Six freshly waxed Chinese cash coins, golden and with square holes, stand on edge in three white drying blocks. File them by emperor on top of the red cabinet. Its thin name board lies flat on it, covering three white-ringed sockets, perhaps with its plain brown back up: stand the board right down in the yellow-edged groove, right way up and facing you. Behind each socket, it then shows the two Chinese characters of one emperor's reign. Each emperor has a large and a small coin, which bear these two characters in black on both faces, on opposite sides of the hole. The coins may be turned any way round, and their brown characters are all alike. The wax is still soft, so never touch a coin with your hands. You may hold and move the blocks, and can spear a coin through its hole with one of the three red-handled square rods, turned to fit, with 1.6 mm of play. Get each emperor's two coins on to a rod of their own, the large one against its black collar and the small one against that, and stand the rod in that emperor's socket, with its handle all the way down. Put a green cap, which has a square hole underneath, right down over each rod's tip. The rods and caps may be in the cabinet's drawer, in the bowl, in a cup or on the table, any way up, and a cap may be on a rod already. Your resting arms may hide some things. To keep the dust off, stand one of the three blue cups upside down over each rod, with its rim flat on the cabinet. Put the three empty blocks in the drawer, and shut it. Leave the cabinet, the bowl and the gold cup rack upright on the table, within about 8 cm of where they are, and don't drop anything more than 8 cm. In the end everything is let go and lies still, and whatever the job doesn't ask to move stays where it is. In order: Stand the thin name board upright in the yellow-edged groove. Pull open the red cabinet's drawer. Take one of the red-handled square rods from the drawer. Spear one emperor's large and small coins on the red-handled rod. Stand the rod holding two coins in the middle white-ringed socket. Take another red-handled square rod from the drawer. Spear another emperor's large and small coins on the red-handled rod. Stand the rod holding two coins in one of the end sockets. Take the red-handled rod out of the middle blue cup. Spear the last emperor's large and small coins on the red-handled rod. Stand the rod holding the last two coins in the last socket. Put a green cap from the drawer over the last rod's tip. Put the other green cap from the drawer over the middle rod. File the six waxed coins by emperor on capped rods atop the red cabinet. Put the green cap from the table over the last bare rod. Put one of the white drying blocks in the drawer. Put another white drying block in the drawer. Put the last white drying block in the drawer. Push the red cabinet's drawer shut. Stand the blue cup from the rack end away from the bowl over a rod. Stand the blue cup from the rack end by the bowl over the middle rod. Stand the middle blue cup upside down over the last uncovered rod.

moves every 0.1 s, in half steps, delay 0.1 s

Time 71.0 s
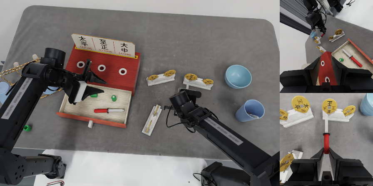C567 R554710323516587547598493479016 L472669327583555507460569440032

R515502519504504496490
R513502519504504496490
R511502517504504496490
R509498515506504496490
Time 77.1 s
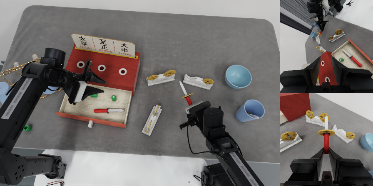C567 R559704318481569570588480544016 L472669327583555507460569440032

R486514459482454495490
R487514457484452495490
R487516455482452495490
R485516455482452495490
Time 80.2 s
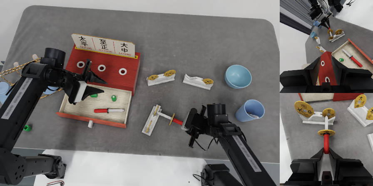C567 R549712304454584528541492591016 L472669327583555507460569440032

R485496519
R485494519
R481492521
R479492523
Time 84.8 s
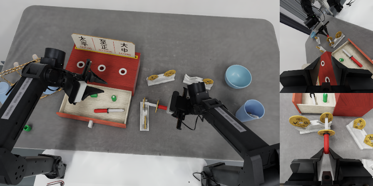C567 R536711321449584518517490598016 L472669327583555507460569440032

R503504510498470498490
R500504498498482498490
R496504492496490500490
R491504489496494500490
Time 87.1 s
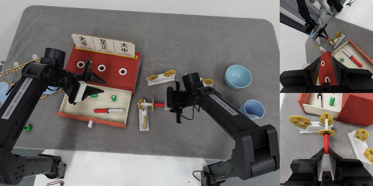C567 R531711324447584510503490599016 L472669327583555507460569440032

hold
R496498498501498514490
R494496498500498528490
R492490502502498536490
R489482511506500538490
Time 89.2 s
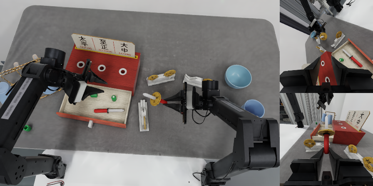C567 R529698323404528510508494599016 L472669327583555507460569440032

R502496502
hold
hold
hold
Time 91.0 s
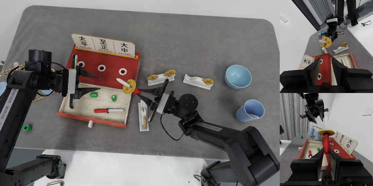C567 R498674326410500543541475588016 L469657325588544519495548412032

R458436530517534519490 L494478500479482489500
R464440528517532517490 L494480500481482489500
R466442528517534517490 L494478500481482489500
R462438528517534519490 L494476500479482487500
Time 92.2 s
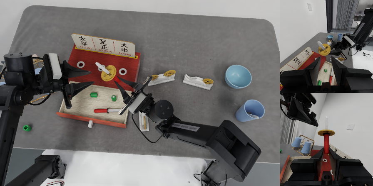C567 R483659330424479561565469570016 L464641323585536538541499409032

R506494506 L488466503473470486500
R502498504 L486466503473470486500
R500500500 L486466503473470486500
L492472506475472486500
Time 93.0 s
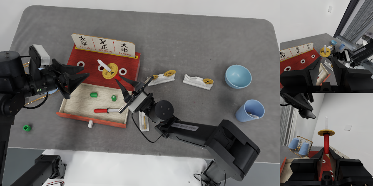C567 R483658331425477562566470569016 L464633324579537549560469427032

L509504519
L509504517
L509502517
L509502517
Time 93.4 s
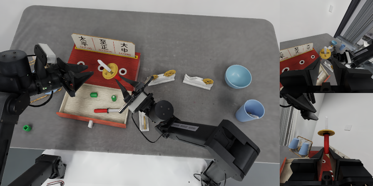C567 R483658331425477562566470569016 L466634325578538549561468427032

L505500514
L499500512
L497498510
L498498508
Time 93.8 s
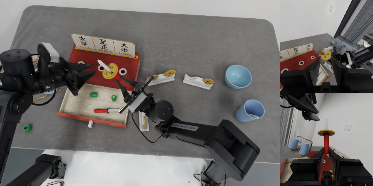C567 R483658331425477562566470569016 L467634326578538550561468427032

L498498508
L498498508
L498498506
hold
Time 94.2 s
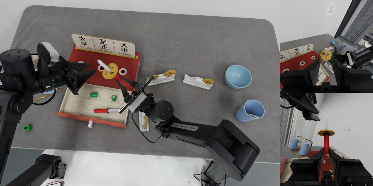C567 R483658331425477562566470569016 L467634327578537551562470428032

hold
hold
L514506507498498500500
L525510514498496500500
L527510516498494498500
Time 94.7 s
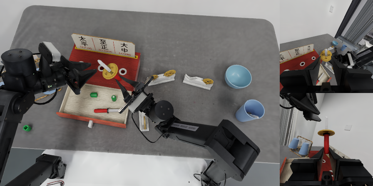C567 R483658331425477562566470569016 L470636328577538551563470428032

L513504511
L509502511
L511504511
L513506511
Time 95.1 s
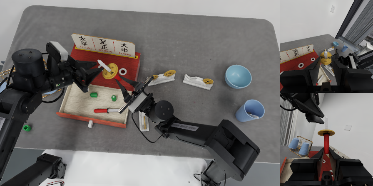C567 R483658331425477562566470569016 L472637330576537553564469429032

L513504509
L511504509
L509504509
L509504509
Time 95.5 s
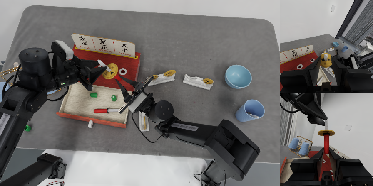C567 R483658331425477562566470569016 L475638332576537553564470429032

L506502504500500500467
L502500502500500500467
L500500500500500500481
L500500500500500500490
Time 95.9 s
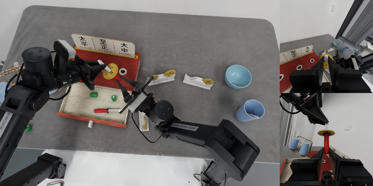C567 R483658331425477562566470569016 L475638332576537553564470429010

L500500500500500500490
L500500500500500500490
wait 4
R500500500500500498518
R500500500500500498518
R500500500498500498514
R500506502 L502492500
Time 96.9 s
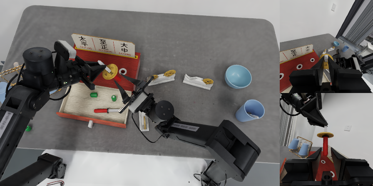C567 R484657331425477562567470568032 L475639332576539553564469430010

R498508502 L502492500
R498508502 L502492500
R500504502 L502492500
L502494498
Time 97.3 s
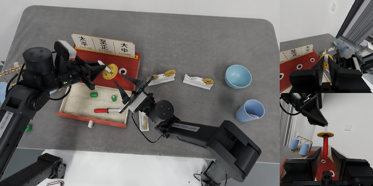C567 R483658331425478562566470569032 L475639332576538553564469430010

L502494498
R519506485 L500496498
R538512468
R548514463 L491516519502502508490
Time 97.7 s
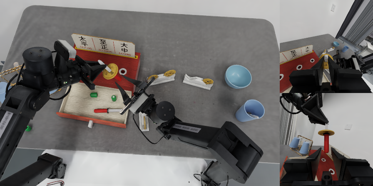C567 R487660328425479563566470569032 L475638332576538552564469429010

R548514465 L481532541501504516490
R548522473494502504500 L475546553501506522490
R545528481488504503500 L475550551501508524490
R547536491482508503500 L477546547503510524490
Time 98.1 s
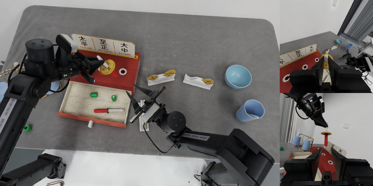C567 R496664323426481565567473569032 L471644341573546551564477427010

R546542497478508503500 L477546547503510524490
R548546501476510503500 L477546547503510524490
R548550501474510500500 L477548549501510522490
R530532500484506501500 L475548549501510524490
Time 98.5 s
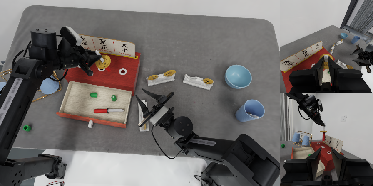C567 R506673322431492572572483567032 L467653352568556547562489422010

R510514501492502502500 L475548547501508524490
L482534527499504516490
L485532521499504512490
L487530521499504512490
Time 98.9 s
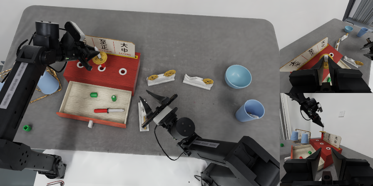C567 R506674323432493573573485567032 L464658358565561546560496420010

L487532523497504512490
L489526515497502510490
L492526506498502506490
L494526502
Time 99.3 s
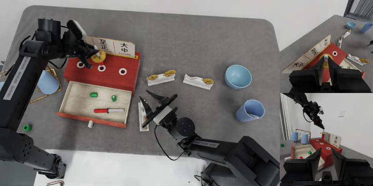C567 R506674323432493573573486567032 L463662362562564545558500419010

L496528502
L496530500
L498528500
L498528500
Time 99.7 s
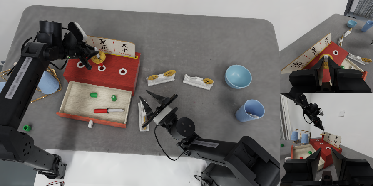C567 R506674323432493573573486567032 L462665362562564545558500419010

L498524500496500502490
L496520498
L496516498
L498514498
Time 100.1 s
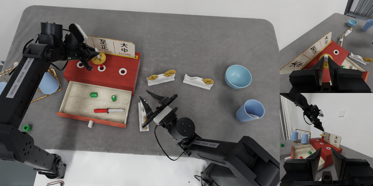C567 R506674323432493573573486567032 L462666362562564545558501419010

L498514498
L496514498
L498510498
L498506498
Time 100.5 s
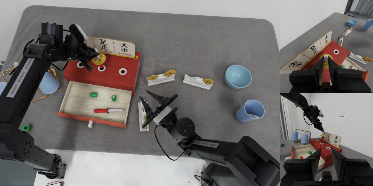C567 R506674323432493573573486567032 L462667362562565544558500419010

L498504498
hold
hold
hold
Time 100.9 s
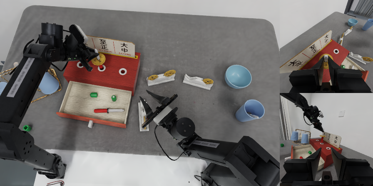C567 R506674323432493573573486567032 L462668362562566544558499419010

hold
L502506500
L502512502498500498490
L502514502
L504512502
L504506502
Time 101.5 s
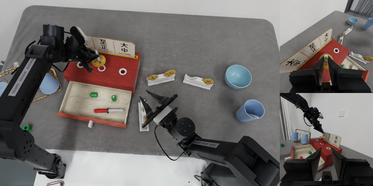C567 R506674323432493573573486567032 L462671362562566543558499419010

L502508500
L502512500
L502510500
L502510500
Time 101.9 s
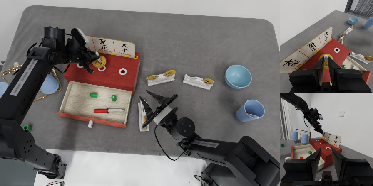C567 R506674323432493573573486567032 L462673362562566543558499419010

L502512500
L502510500
L502510500
L502512500
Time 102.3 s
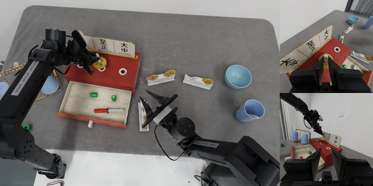C567 R506674323432493573573486567032 L462676362562566543558499419010

L502510500
L502510500
L502512500
L502510502
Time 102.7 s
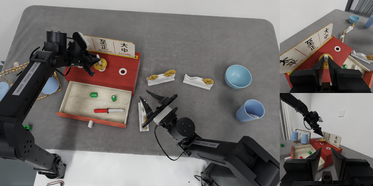C567 R506674323432493573573486567032 L462678362562566543558499419010

L502510502
L502512500
L502510500
L502510502
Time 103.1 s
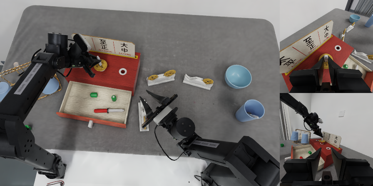C567 R506674323432493573573486567032 L462680362562566543558499419010

L502512502
L502510500
L502508500
L500508500
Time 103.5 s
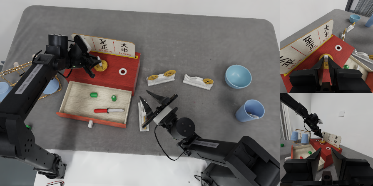C567 R506674323432493573573486567032 L462681362563565544558499419010

L500508500
L500508500
L500506500
L500500500500500500491
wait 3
L500500500500500500521
L500500500500500500521
L500500500500500500515
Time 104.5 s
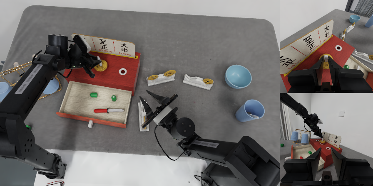C567 R506674323432493573573486567032 L462681362563564544558499419028

hold
hold
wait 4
L483484485
L466468472
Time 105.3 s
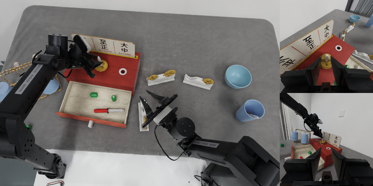C567 R506674323432493573573486567032 L461681362562565543558499419029

L470472458498508504500
L485488453498514508500
L503514444495522514500
L516528439495528518500
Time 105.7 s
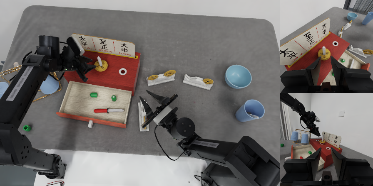C567 R506674323432493573573486567032 L457679353562570537551500414029

L520540435495530522500
L518542435495528522500
L516538439497528522500
L516538439497528522500
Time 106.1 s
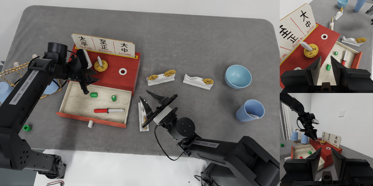C567 R506674323432493573573486567032 L462687341557579522535501406029

L516538439497528522500
L516538437495528520500
L516538439495528520500
L514538439495526520500
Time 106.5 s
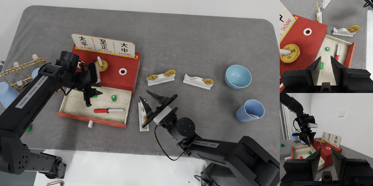C567 R506674323432493573573486567032 L465695329550586509517501401029

L508522460497518514500
L506518468499514512500
L508522466499514512500
L510524465497516512500
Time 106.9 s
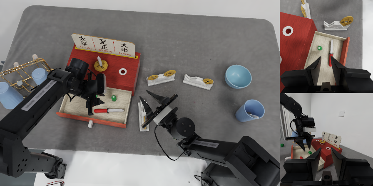C567 R506674323432493573573486567032 L467700322543590503507500400029

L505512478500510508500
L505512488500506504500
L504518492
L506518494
